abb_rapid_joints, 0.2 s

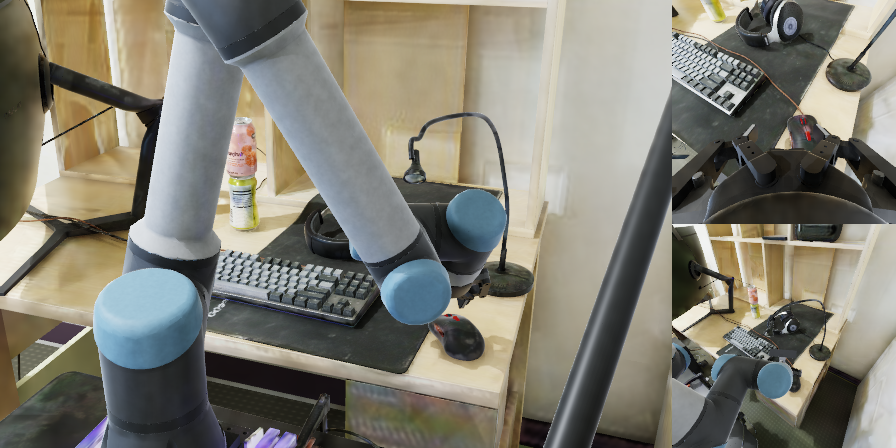R joints -245 -76 136 -148 -51 -95, 428 -226 69, 55 30 -78, 49 -87 1, 85. Camera -620 -460 660, 86 33 -39, 36 -93 0
MoveAbsJ [-244.6,-75.8,136.2,-147.6,-51.1,-94.7], vmax, fine, tool0;
g_MoveTo 84.8;

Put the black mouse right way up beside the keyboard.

MoveAbsJ [-249.6,-70.8,127.1,-131.2,-46.6,-111.0], vmax, fine, tool0;
g_MoveTo 84.9;
